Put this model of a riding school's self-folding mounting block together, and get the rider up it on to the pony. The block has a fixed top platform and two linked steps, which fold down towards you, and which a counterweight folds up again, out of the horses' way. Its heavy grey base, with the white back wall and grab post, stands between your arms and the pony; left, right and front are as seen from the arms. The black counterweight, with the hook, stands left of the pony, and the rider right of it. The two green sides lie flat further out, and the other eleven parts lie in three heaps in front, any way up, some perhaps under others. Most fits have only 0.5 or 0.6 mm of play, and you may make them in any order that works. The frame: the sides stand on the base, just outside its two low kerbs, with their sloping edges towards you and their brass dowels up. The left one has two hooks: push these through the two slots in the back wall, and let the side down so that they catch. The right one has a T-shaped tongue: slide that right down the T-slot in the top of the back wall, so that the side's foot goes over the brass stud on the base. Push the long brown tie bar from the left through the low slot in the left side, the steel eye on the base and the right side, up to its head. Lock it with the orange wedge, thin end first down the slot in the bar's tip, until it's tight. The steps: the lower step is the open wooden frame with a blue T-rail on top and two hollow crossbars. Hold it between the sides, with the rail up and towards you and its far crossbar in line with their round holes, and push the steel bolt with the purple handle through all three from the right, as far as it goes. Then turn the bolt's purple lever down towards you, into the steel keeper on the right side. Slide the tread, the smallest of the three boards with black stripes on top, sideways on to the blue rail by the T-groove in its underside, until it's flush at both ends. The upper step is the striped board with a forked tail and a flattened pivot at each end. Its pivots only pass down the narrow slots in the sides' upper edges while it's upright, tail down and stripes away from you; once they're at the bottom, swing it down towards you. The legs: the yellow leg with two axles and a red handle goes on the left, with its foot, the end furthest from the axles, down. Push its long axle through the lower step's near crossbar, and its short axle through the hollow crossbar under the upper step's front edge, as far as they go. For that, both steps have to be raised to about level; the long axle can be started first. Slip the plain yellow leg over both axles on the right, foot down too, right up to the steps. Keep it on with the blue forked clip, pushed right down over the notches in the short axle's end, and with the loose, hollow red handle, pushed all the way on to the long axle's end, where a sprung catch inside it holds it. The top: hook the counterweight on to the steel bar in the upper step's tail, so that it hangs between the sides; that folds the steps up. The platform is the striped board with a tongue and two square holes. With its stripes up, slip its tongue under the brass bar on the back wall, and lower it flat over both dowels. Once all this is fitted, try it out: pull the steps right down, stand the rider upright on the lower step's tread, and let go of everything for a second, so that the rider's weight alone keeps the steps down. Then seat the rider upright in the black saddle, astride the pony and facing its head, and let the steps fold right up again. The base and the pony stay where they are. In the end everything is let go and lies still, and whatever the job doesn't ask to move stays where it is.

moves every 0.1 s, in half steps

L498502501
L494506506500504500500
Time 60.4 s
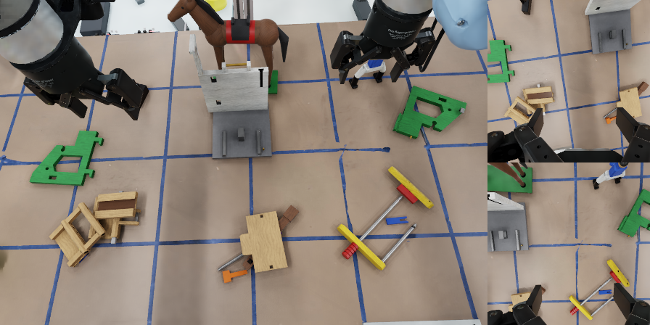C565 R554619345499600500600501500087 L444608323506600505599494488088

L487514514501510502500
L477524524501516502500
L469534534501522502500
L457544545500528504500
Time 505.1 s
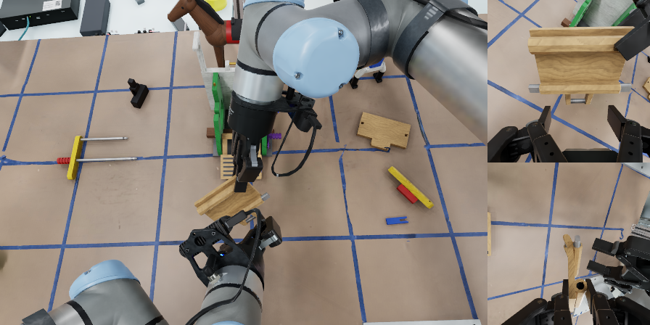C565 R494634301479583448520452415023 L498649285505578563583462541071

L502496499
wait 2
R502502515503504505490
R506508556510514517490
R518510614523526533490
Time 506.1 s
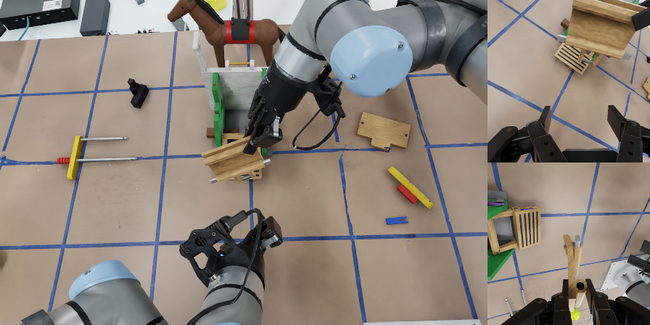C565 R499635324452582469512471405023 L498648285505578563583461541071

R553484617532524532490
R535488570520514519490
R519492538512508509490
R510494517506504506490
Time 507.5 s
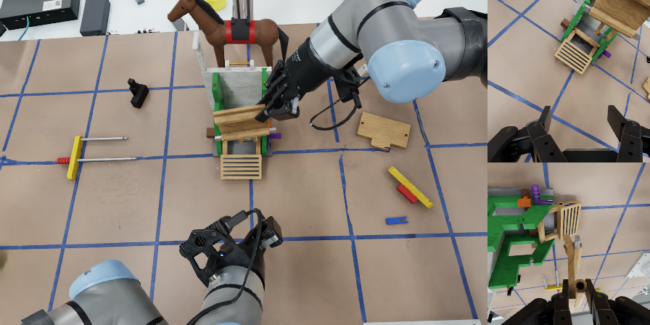C565 R504635342438577488505488401023 L498648285505578563583461541071

R486568657528518525490
R489560635524514523490
R494544595518510515490
R497528557510506510490
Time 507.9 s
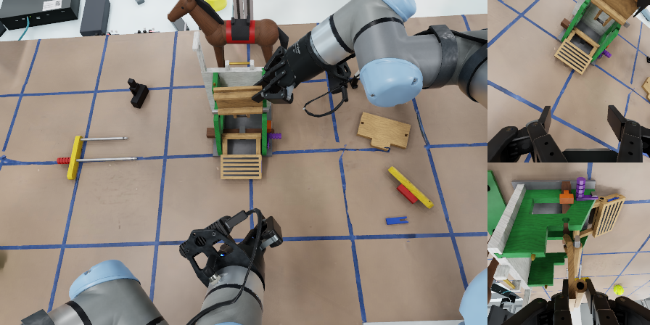C565 R502642358431572500499499400023 L498648285505578563583461541071

R499516531505504504490
R499510514
R499508507
R499506503
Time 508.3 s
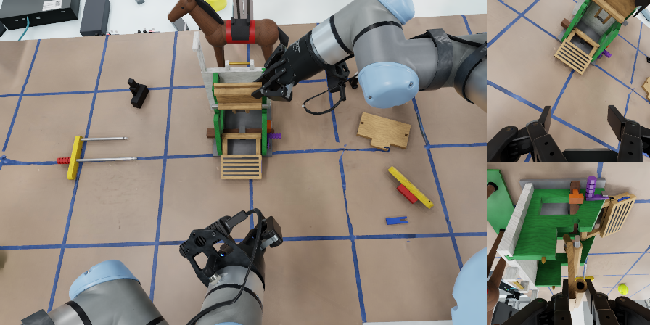C565 R502643361430571502498501400023 L498648285505578563583461541071

R500506500
R500504500
R500504500
R500504500
R500504500
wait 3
L494494510500500496500
L489490518498502492500
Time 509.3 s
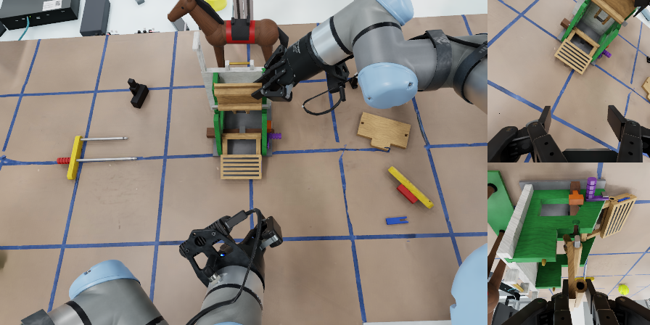C565 R502644361430571502498500400023 L498648285505578563582461541071

L483484528499502489500
L480482534497504486500
L483484530498504488500
L483482530498504488500
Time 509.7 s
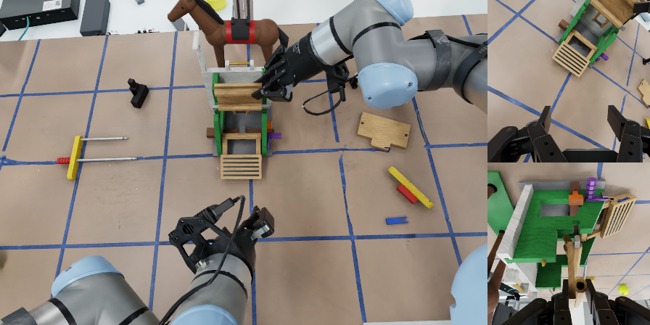C565 R502644361430571502498500400023 L496647289510578562581457541071

L482482533498504488500
L481480536497504486500
L479480537497504486500
L480480539496504484500
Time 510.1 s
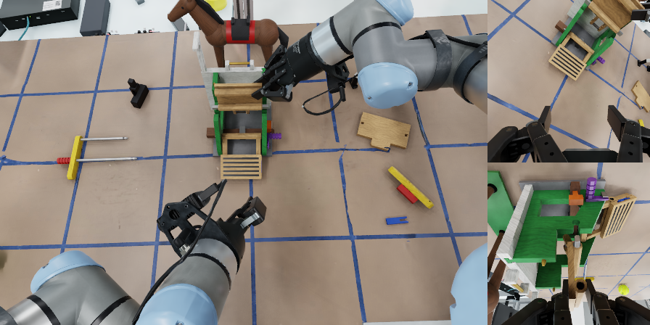C565 R502644361430571502498500400023 L493645293515578560579454540071

L479478540497504483500
L479478540497504483500
L479480537498504485500
L479480537497504486500
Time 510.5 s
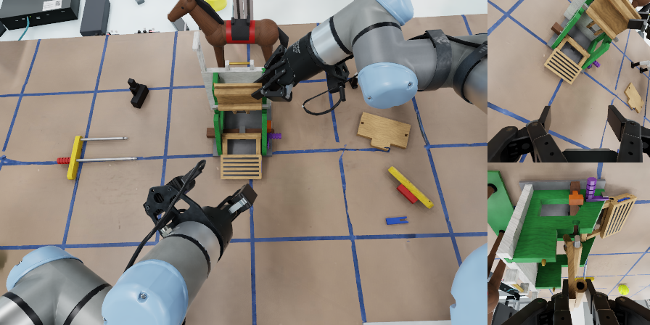C565 R502644361430571502498500400023 L491642298522578559576449539071

L479480537497504486500
L479478537497504486500
L478478538496504484500
L478478538496504484500
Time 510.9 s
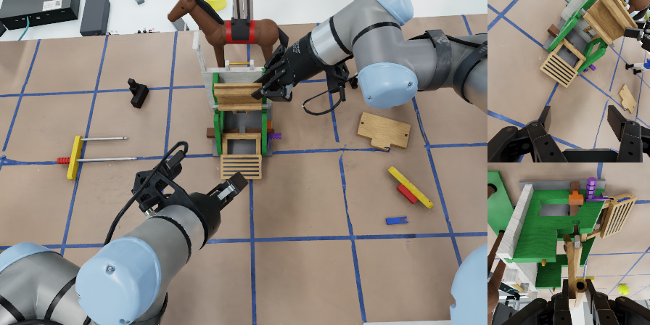C565 R502644361430571502498500400023 L489640302527577557574445539071

L479478540497504483500
L479478540497504483500
L479478540498504485500
L479476540497504486500
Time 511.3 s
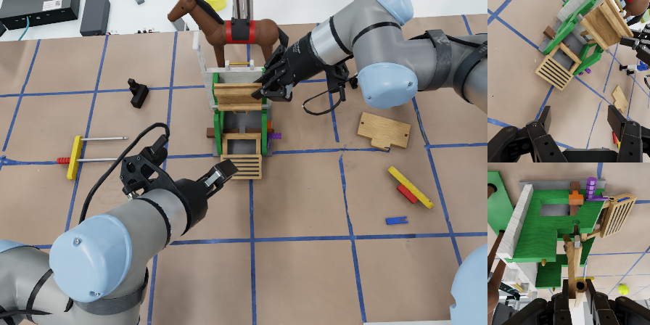C565 R502644361430571502498500400023 L486638306534576556571441539071

L479476540497504486500
L479476540497504486500
L479476540497504483500
L478476542497504483500
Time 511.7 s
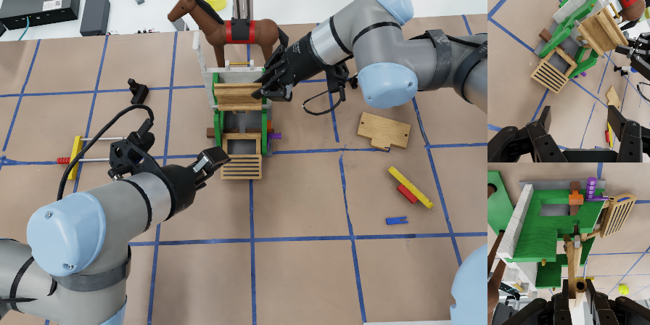C565 R502644361430571502498500400023 L484635311539575554567437539071

L478476542497506483500
L478476542497506483500
L479476540497504486500
L479476540497504486500
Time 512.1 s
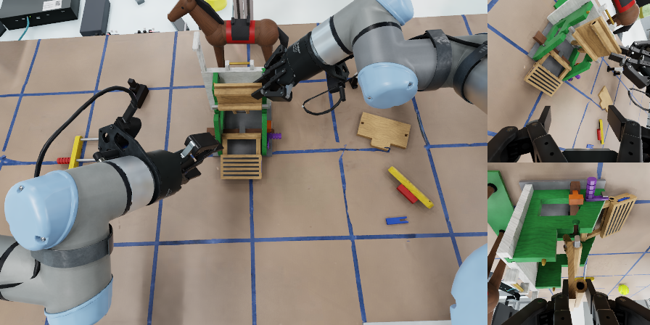C565 R502644361430571502498500400023 L481633316545572552564433538071

L479478540497504486500
L479478537497504486500
L481480536497504486500
L482480533498504488500
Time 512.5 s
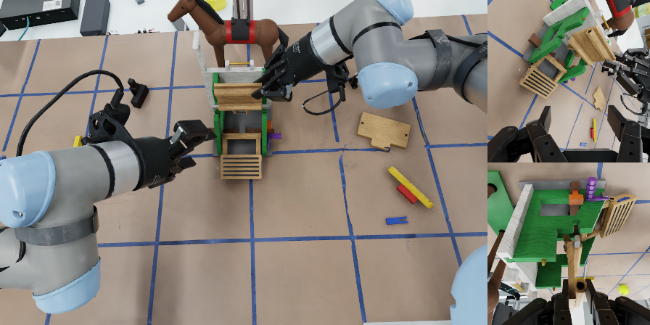C565 R502644361430571502498500400023 L479630320550570550560430538071

L483482530498504488500
L483484528499504489500
L487486526499502489500
L488486523500502491500
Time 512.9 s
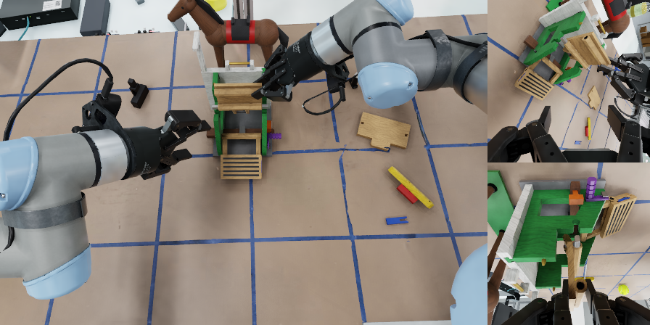C565 R502644361430571502498500400023 L477628323554568549558427538071

L489488522498502492500
L490488519498502492500
L491490517499502494500
L492492514
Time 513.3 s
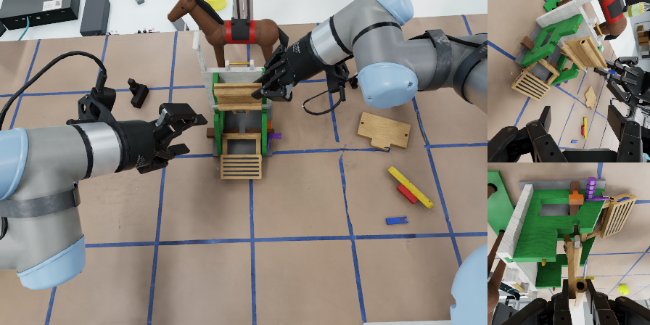C565 R502644361430571502498500400023 L476627326557567548555426538071

L493492513500502496500
L493492513
L495494512500502496500
L494494510
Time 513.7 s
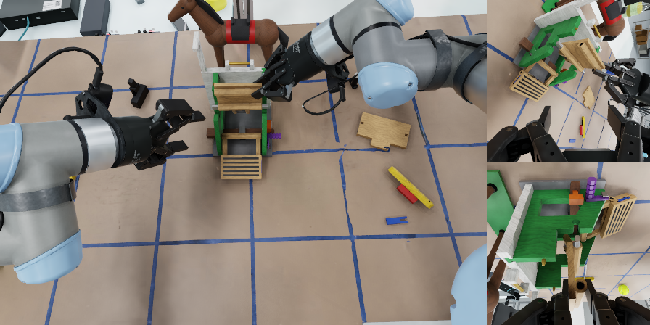C565 R502644361430571502498500400023 L475626327558566547554425538071

L494494510
L494494510498500497500
L496494509
L496494509
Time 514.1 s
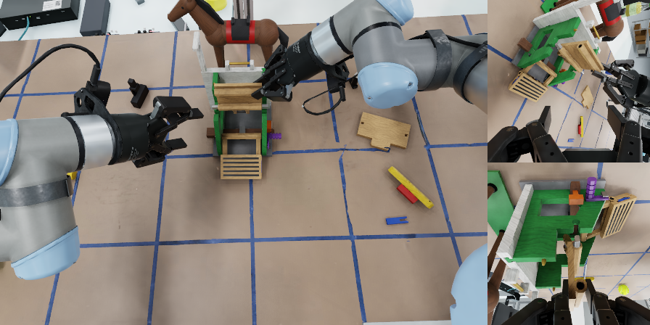C565 R502644361430571502498500400023 L474626328559566547554425538071

L496494509500500496500
L496494509
L495496507
L495496507
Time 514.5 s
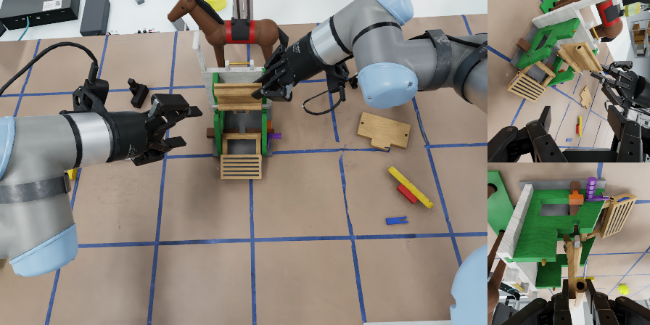C565 R502644361430571502498500400023 L474626329560565547552424538071

L495494507501502497500
L496494509
L498494508
L497496506
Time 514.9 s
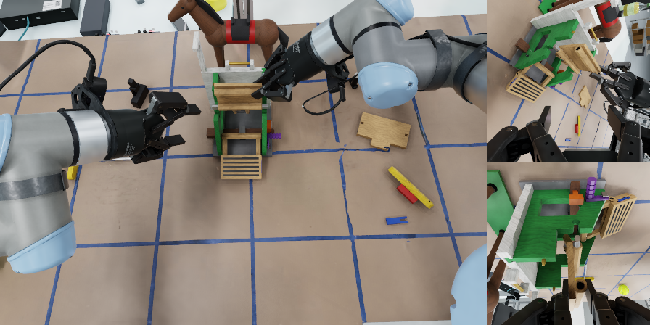C565 R502644361430571502498500400023 L474625329561564546552423538071

L498498504
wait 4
R500502500
R500504500
R500506500
R500508500
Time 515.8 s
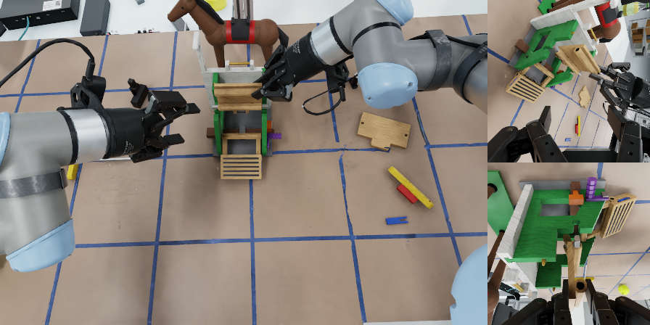C565 R502644361430571502498500400023 L473625330561564546552423538071

R500510500
R500512500
R500512500498500501490
R498512501
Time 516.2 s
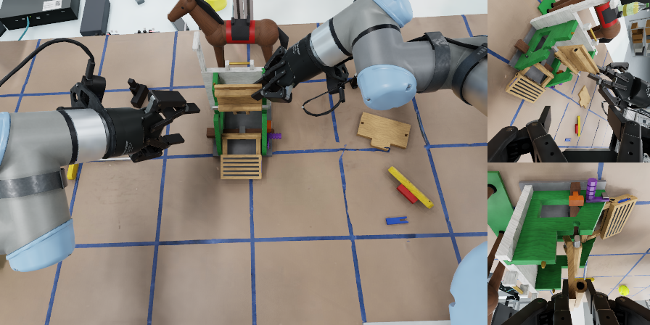C565 R502645361430571502498500400023 L473625330561564546552423538071

R498510501
R498510501
R500508500
R500510500
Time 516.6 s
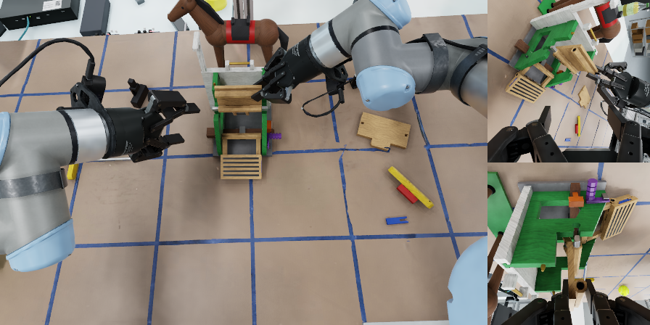C565 R502646361430571501498500400023 L473625330561564546552423538071

R500508500
R500506500
R500504500
hold
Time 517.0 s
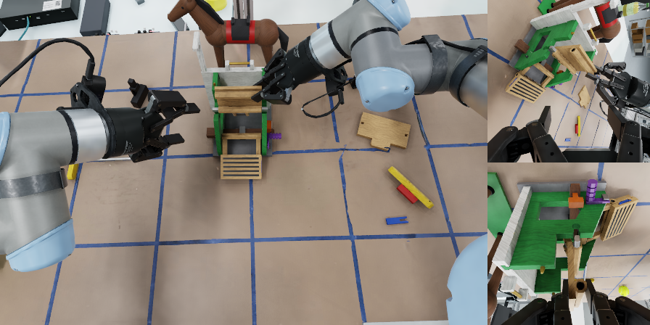C565 R502647361429571501498500400023 L473625330561564546552423537071

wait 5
R501500502
R501502502
hold
R500502500
R500502500
R500502500
R500504500
R500504500
R500504500
hold
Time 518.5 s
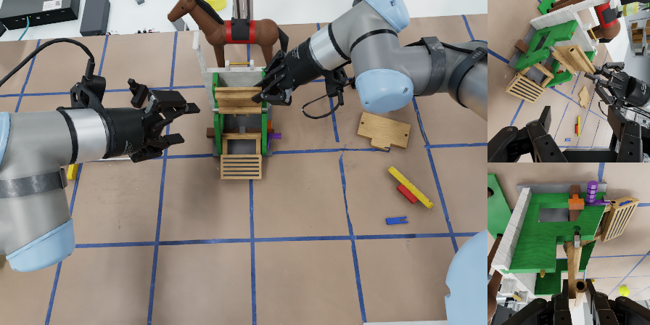C565 R502648361429571501498499400023 L473625330561564546552423537071

R500504500
hold
hold
R500504500
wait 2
R500504500
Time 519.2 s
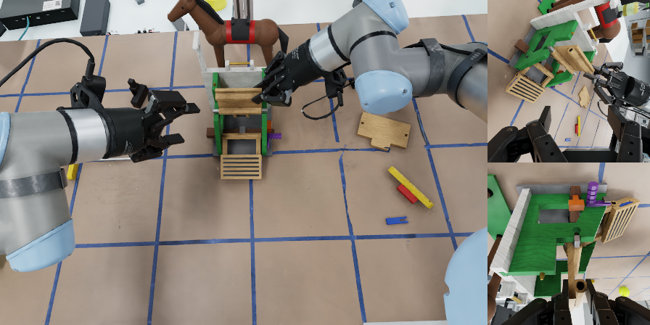C565 R502648361429571501498499400023 L473625330561564546552423538071

hold
hold
R500504500
hold
hold
R500502500
R500504500
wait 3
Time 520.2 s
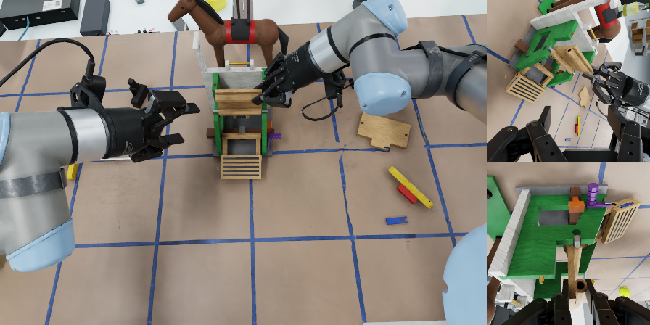C565 R502649361429571501498499400023 L473625330561564546552423538071

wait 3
R500502500
R500504500
R500506500
R500506500
R500508500
R500506500
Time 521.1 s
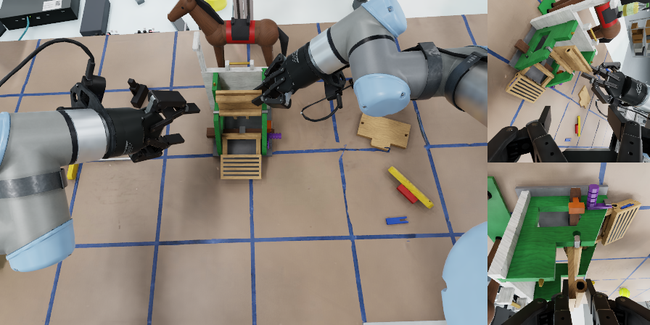C565 R502650361429571501498500400023 L473625330561564546552423538071

R500508500
R500508500
R500508500
R500508500
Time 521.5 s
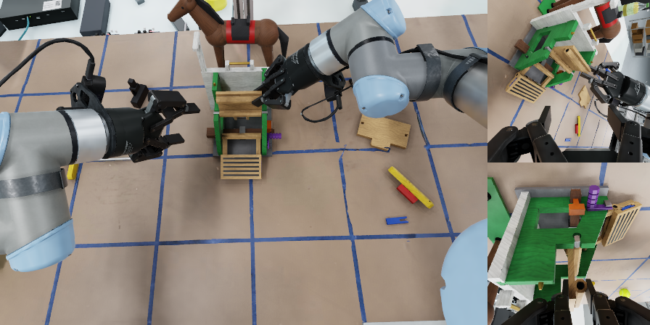C565 R502651361429571501498500400023 L473625330561564546552423538071

R500508500
R500506500
R500506500
R500506500
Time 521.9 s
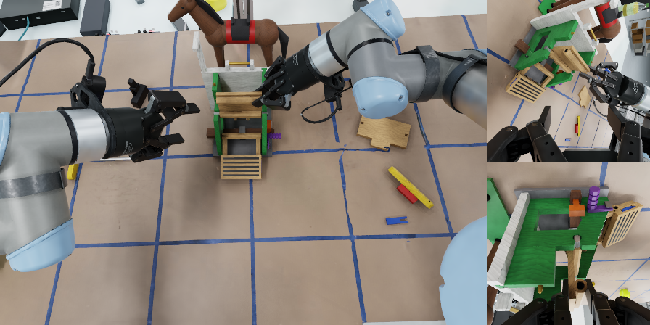C565 R502652361429571501498500400023 L473625330561564546552423538071

R500506500
R500506500
R500504500
hold
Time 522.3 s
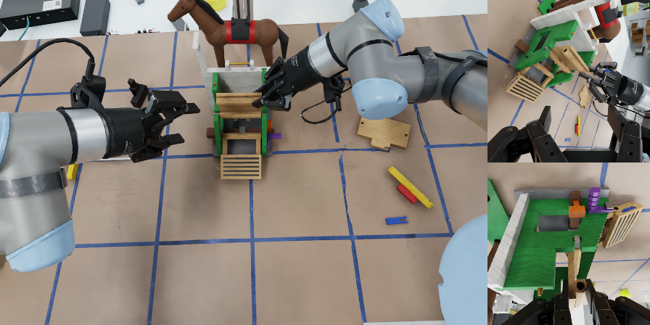C565 R502653361429571501498500400023 L473625330561564546552423538071

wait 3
R499500498504500500490
R499500494511500499490
R500500491518500499490
R500500488522500499490
R499500487524500498490
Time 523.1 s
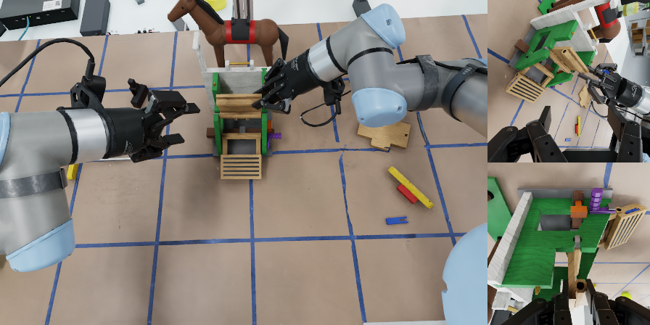C565 R502653360429571506498506400023 L473625330561564546552423538071

R499500487525500500490
R499502487527500499490
R499502487527500499490
R499502487527500499490
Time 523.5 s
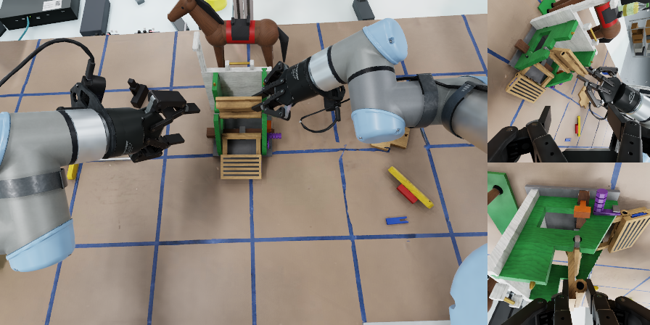C565 R502653359430570513498516401023 L473625330561564546552423538071

R501502486527500499490
R501502486527500499490
R501504486527500499490
R501504486527500499490
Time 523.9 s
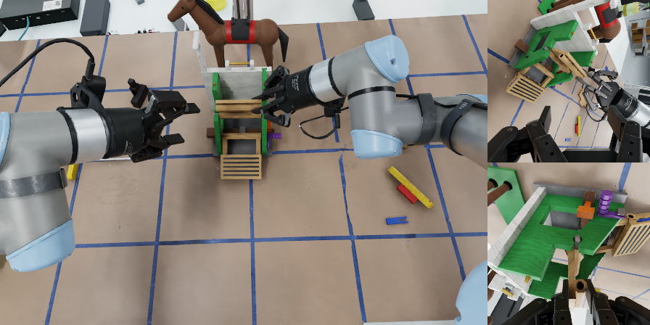C565 R502653357430568521498527404023 L473625330561564546552423538071

R501504486527500499490
R499504487527500499490
R499504487527500499490
R500504488527500499490
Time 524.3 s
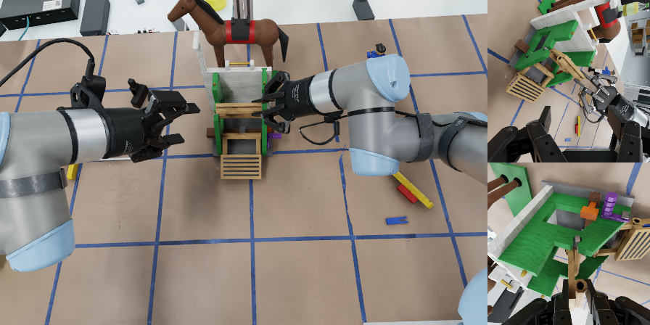C565 R502654356430565528498538408023 L473625330561564546552423538071

R500506488527500499490
R500506488527500499490
R499506487527500499490
R500506488527500499490
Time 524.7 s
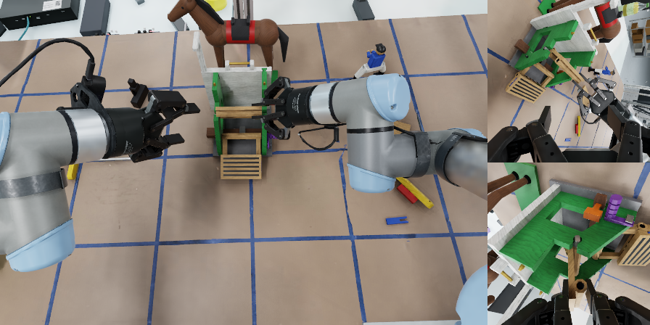C565 R502654354430562536498548412023 L473625330561564546552423538071

R500506488527500499490
R500508488527500499490
R500508488527500499490
R500508488527500499490
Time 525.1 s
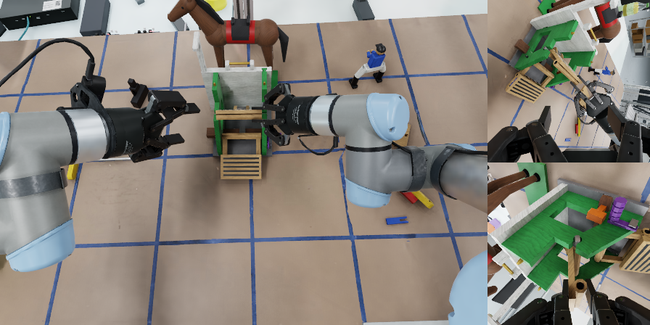C565 R502655353430558542498558418023 L473625330561564546552423538071

R500508488527500499490
R500508488527500499490
R499508489527500499490
R499508489527500499490
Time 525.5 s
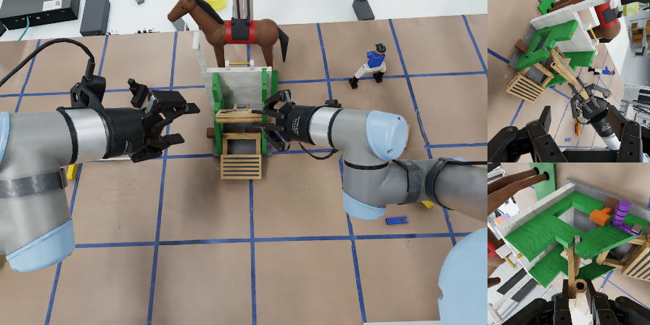C565 R502656352430553549499567425023 L473625330561564546552423538071

R499508489527500499490
R499510489527500499490
R500510491527500499490
R500510491525500500490
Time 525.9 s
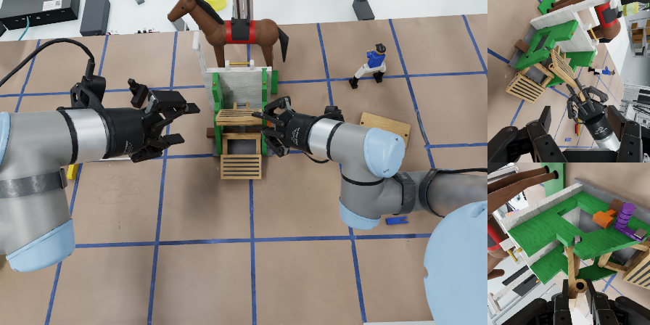C565 R502657350431548554499575433023 L473625330561564546552423538071

R500510491525500500490
R500510491525500500490
R500510491525500500490
R501508493521500500490
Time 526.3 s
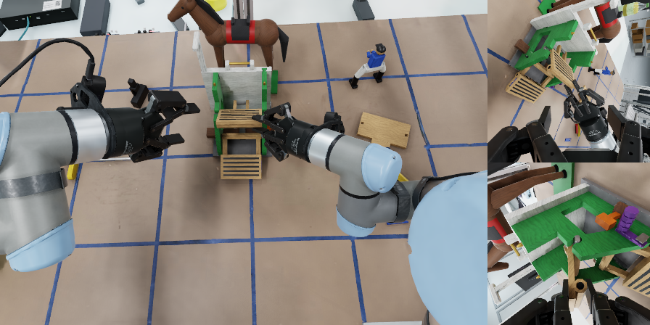C565 R502658349431542559499581441023 L473625330561564546552423538071

R499508494521500500490
R500508496518500499490
R500506496518500499490
R500506496516500500490
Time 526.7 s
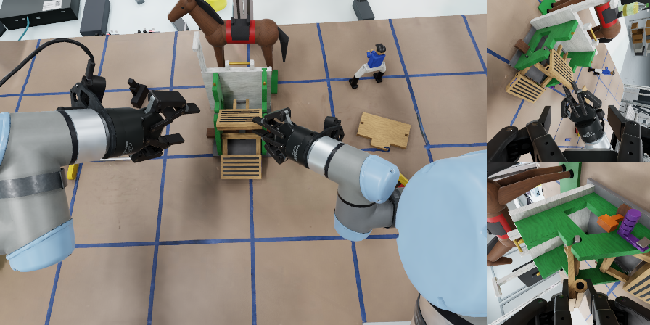C565 R502659349431537562499585448023 L473625330561564546552423538071

R500506496516500500490
R500506496516500500490
R498506497513500499490
R498506497513500499490
